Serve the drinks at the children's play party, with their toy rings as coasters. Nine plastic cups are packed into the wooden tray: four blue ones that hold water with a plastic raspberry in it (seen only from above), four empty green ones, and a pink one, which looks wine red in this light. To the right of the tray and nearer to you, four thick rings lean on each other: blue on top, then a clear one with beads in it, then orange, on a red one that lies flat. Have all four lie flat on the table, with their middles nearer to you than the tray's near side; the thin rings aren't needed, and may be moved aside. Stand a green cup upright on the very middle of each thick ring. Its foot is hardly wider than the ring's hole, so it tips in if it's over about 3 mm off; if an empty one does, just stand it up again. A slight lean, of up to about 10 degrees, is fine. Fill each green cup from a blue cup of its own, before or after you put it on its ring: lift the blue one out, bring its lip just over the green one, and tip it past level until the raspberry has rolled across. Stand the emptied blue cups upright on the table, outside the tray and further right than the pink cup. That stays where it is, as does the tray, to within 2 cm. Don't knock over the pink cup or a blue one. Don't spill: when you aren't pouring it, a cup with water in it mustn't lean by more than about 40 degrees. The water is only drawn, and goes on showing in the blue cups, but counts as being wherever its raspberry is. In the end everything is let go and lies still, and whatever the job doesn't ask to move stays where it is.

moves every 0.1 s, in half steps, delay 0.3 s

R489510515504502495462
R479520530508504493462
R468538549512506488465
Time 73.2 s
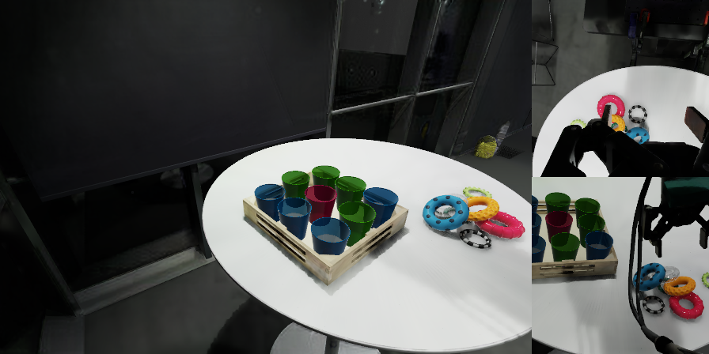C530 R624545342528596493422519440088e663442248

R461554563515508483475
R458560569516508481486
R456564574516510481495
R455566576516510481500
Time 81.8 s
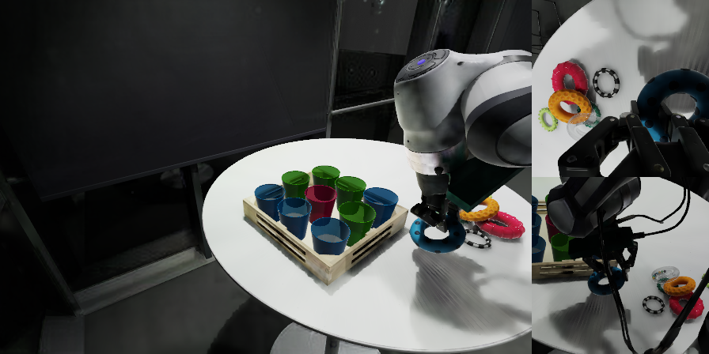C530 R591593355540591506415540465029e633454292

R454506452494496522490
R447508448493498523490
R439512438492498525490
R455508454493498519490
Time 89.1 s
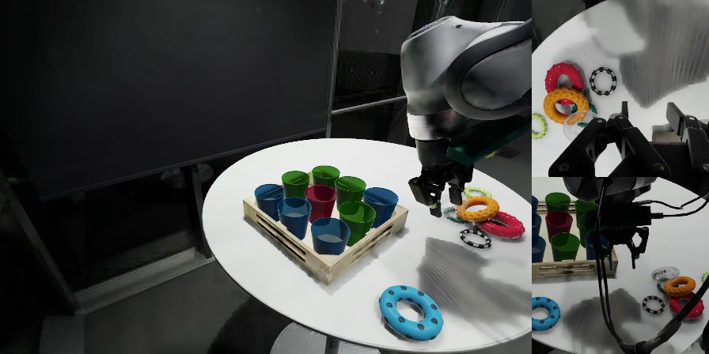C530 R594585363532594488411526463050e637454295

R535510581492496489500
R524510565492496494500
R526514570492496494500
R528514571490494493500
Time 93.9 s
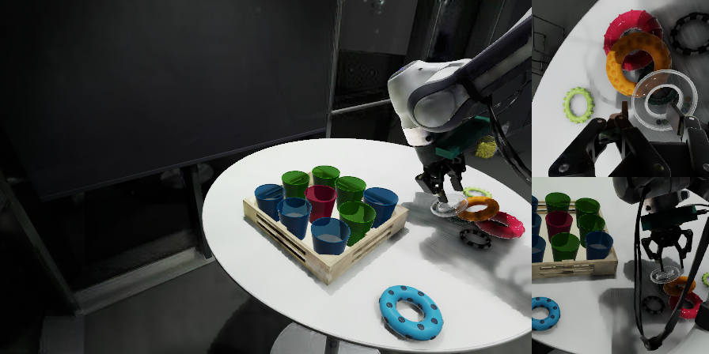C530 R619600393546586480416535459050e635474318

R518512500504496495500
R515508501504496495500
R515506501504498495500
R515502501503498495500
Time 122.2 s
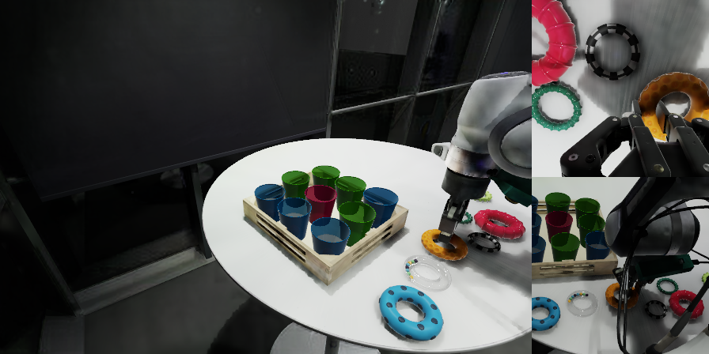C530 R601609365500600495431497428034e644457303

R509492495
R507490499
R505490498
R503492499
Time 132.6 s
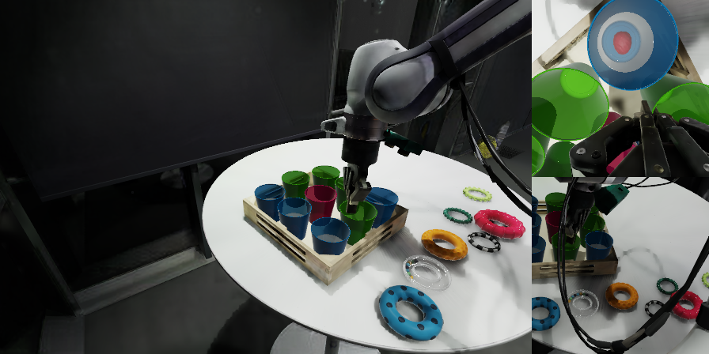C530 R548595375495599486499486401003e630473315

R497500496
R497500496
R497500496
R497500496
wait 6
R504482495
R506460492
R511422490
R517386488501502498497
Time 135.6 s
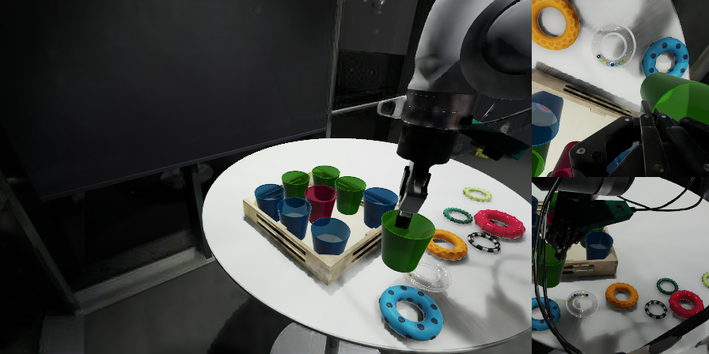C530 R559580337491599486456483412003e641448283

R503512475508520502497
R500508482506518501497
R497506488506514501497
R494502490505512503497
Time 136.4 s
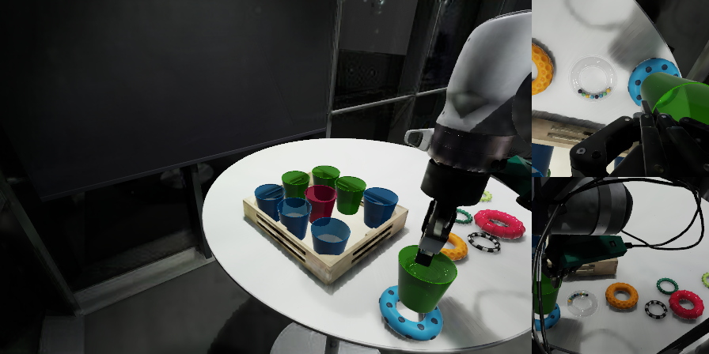C530 R564588327490599489443485419003e640447279

R487494498504508502497
R486490502504506502497
R485490504505506503497
R485490504505504503497
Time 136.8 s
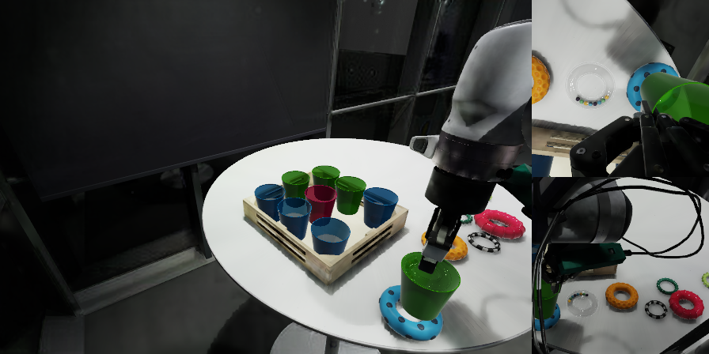C530 R564590325490599489441486421003e640447279

R485490504505504503497
R489490504
R494492504
R498494504
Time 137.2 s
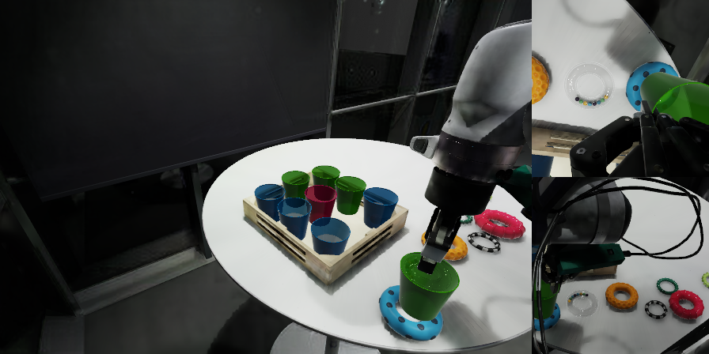C530 R563589325489599490440486421003e640446279

R500498504
R503502504
R504504502
R504504502
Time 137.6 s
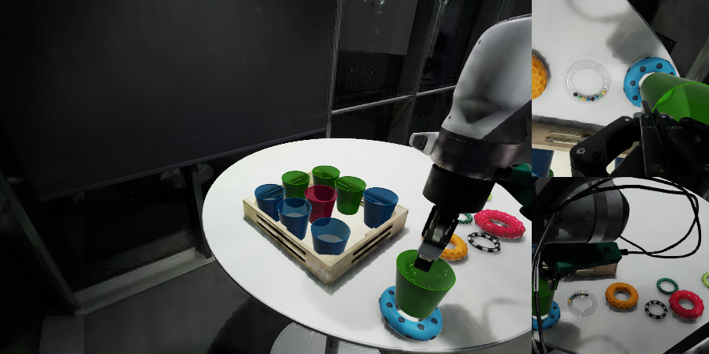C530 R562588326488599492439487422003e640446278

R501502503
hold
hold
hold
hold
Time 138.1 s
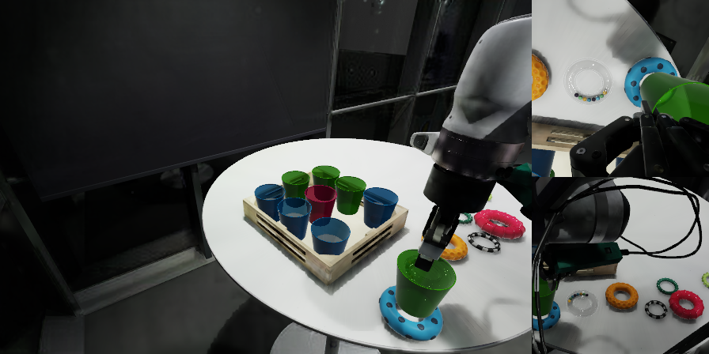C530 R563588326489599492439487422003e640446278

hold
R499508502
R499514502
R498516499
R496520498
R497522496
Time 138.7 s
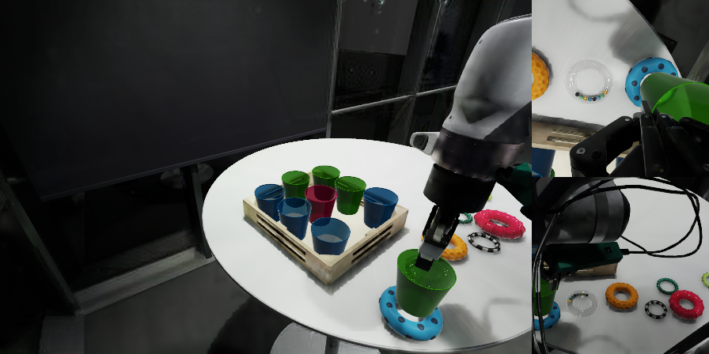C530 R563588326489599493440487421003e640446278

R496522498
R496520498
R496518498
R496516498
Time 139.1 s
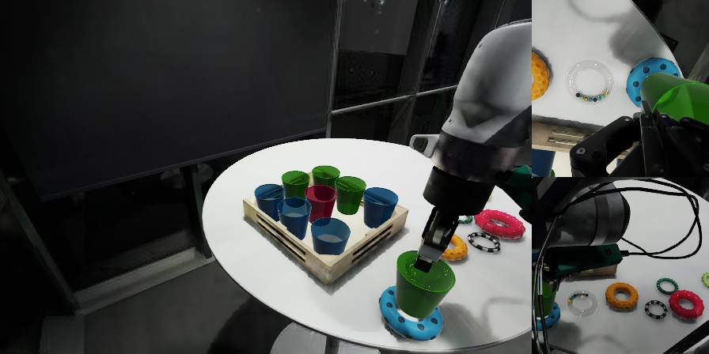C530 R563590326489599493440488421003e640447279

R496514498
R496512498
R496510498
R498510499
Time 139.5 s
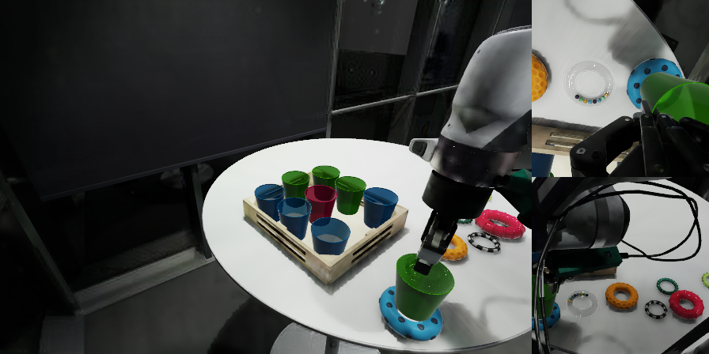C530 R563591326489599493440488421003e639447280

R498510499
R498508499
R498506499
R498506499
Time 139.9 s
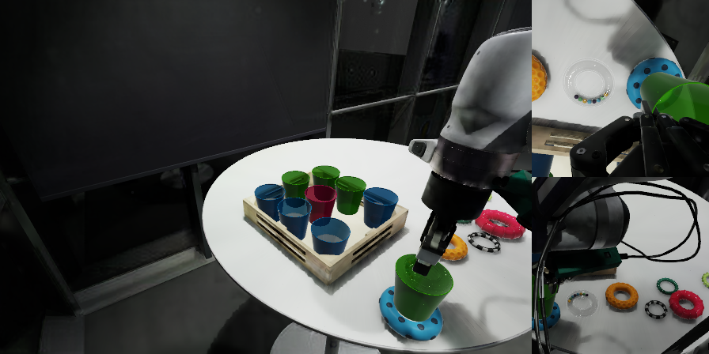C530 R563591326489599493440487421003e639447280

R498506499498500499537
R498506499498500499537
R498506499498500499535
R496498503499500502525
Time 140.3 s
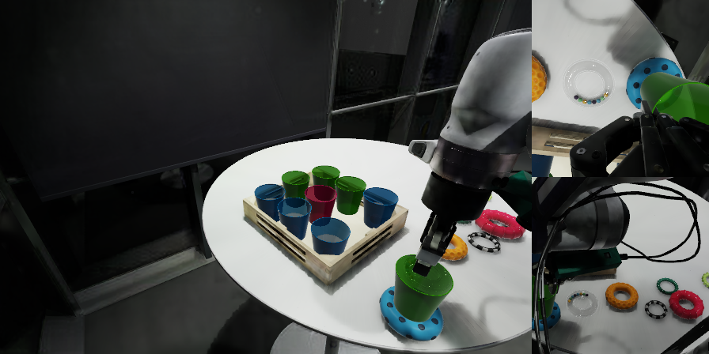C530 R563592326489599493439487421006e639447281

R495490506502500501516
R497488505502500501506
R501488503
R503492499
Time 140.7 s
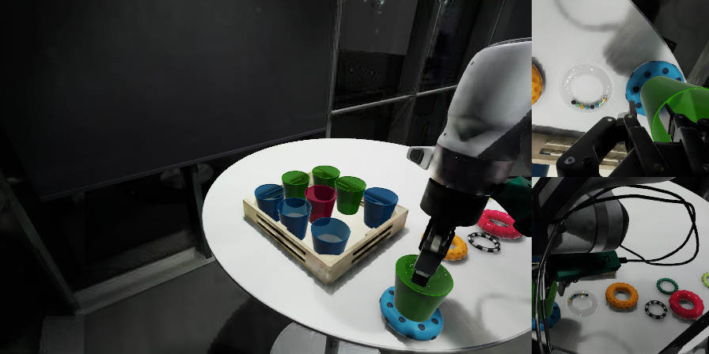C530 R562594325489599491439486422041e638448282

R505492498
R505494498
R505494498
R506494496
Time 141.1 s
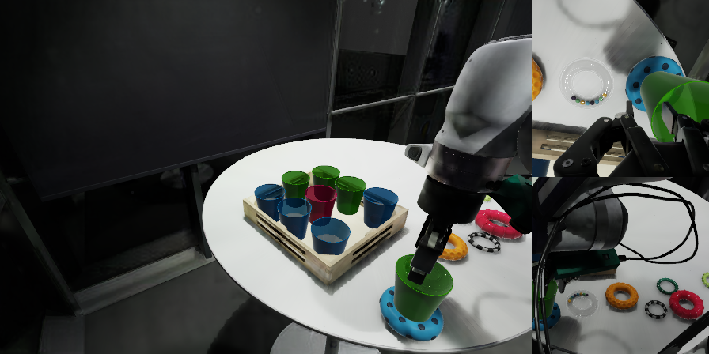C530 R562593326489599492439486422040e638448282

R506496496
R507498495
R507500495
R505500494
R502500496
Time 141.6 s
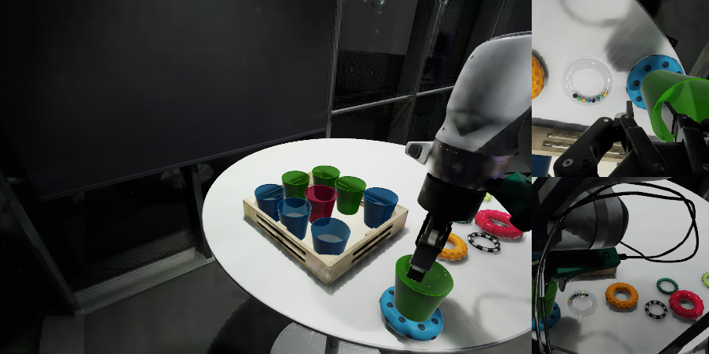C530 R562592327489599492439487422040e639448282

hold
hold
hold
R504480497
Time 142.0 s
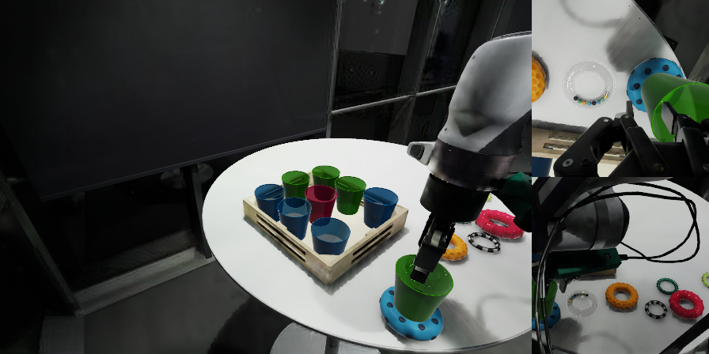C530 R563592326489599492439487421040e639447281

R509458495
R515420496
R522388500
R515396529509494500487
R505414560513490500487
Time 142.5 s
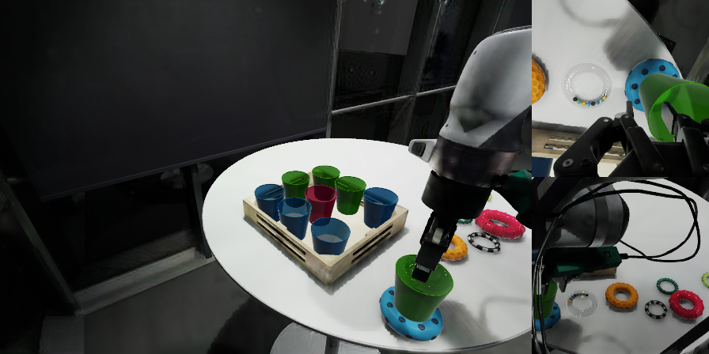C530 R563589325489599490438486422040e641446277

R493442574513488500490
R485472591512486497500
R479494603512484497500
R472506609510486498500
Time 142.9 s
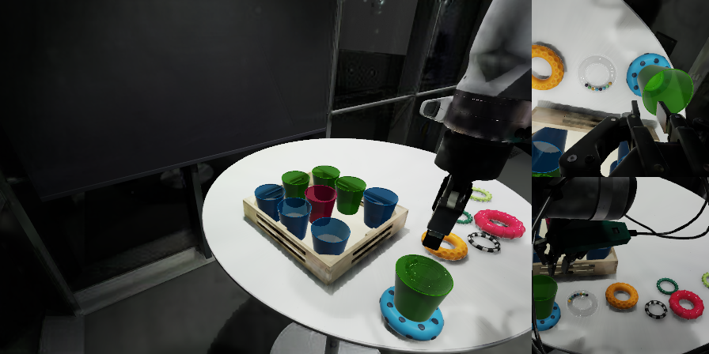C530 R564574330489599495440490420027e645443268

R466518612510486498500
R460524616509486500500
R457528617509488500500
R456530619509488500500
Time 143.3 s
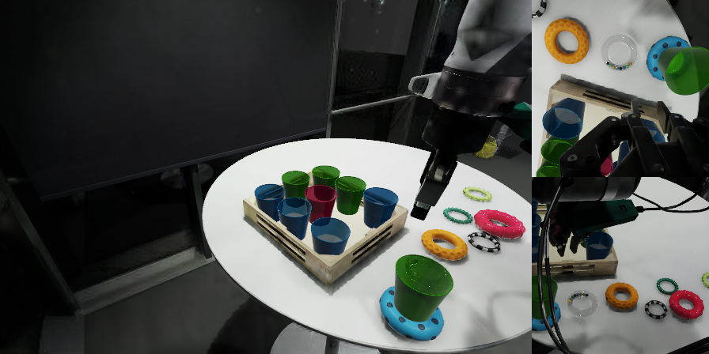C530 R563570342491600503446497416027e644444272

R454534620511488501500
R454536620511488501500
R452538619513488500500
R453540613513488502500
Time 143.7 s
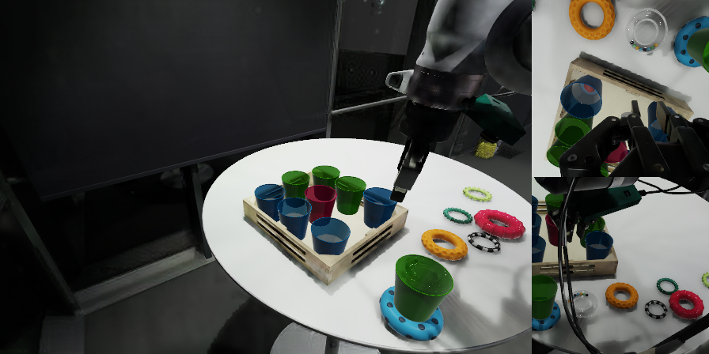C530 R560571356492599507451502413027e641447282

R453540602513488502500
R458540588511490501500
R461538577510490503500
R464538565508492502500
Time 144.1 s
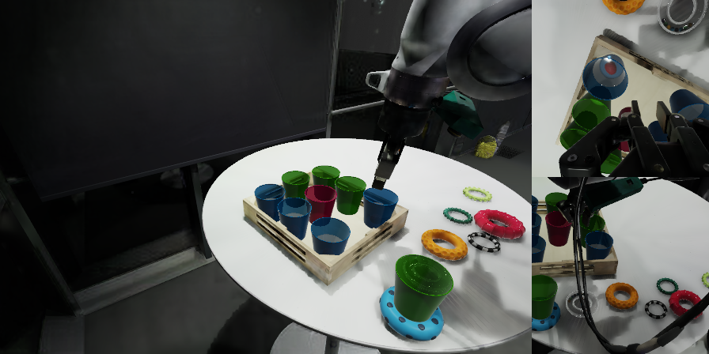C530 R556573370492599512456508411027e638452291

R471536557508492502500
R473534551508492502500
R476532546506492501500
R477530542506494501500
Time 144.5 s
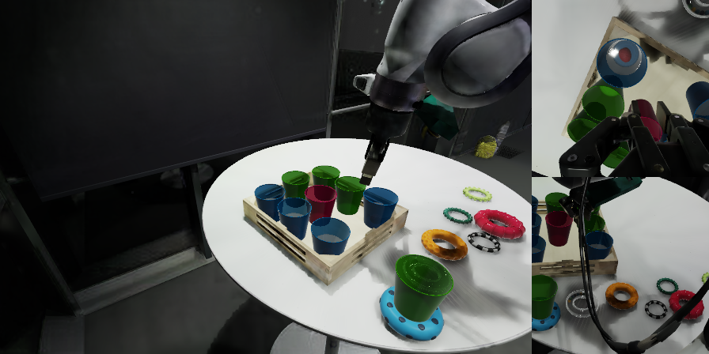C530 R553575377492599515458510410027e636455297

R479530543506494501500
R480530541506492501500
R482530538506494501500
R484530532506494501500
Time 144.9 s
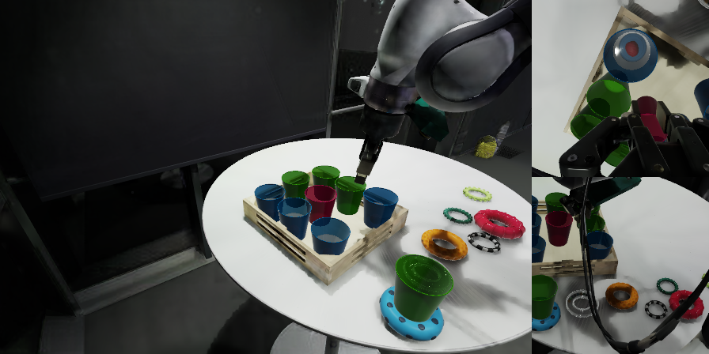C530 R552576381492598516459512410027e635457299

R484528528505494503500
R484526524504494502500
R486524524504496502500
R487522523504496502500
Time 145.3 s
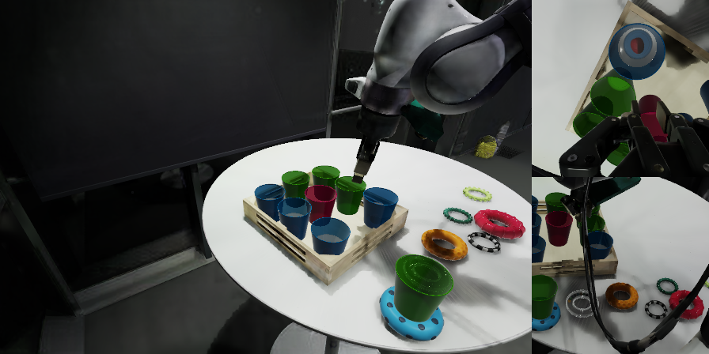C530 R551577383492598517460513409027e634458300

R487524523504496502500
R489522519
R491518514
R494508508
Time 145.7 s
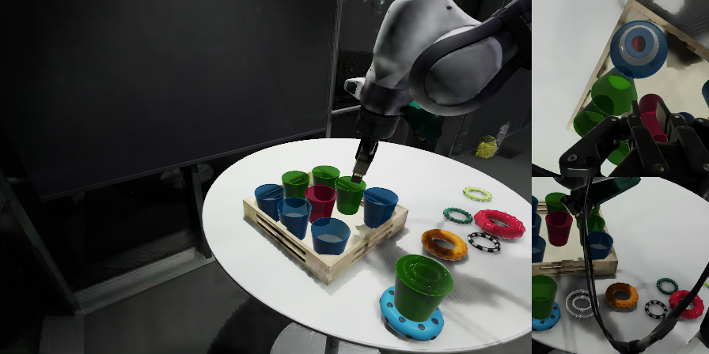C530 R551578384492598518460513409027e634459301

R496500503
R500494500
R501492498
R504494497
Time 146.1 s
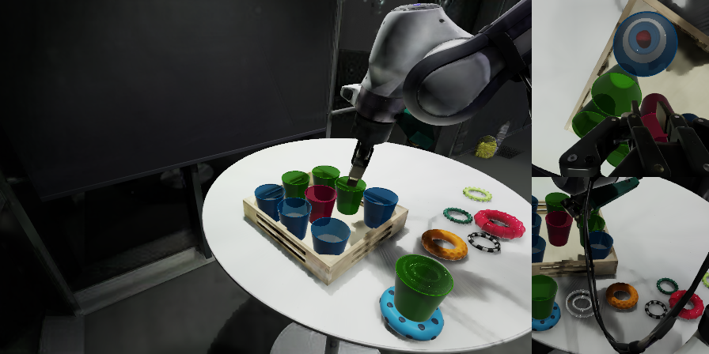C530 R549581386491598518462513409027e632461303

R506496496
R506496496
R506496496
R506496496
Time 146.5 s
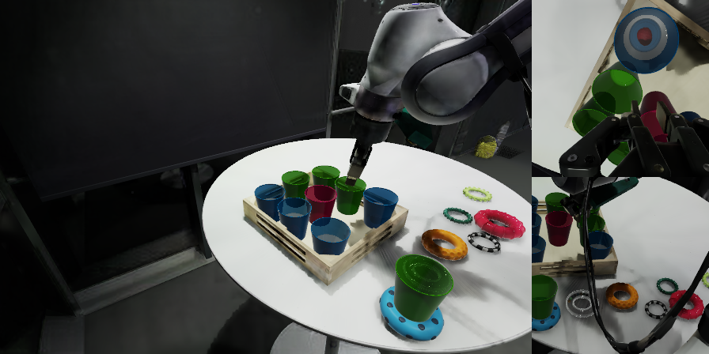C530 R549581386491598519462514409027e632462304

R506496496
R506496496
R501522503
R496542509
R491558514
R483564516
R479556516
R478548518
R479542516
R479536516
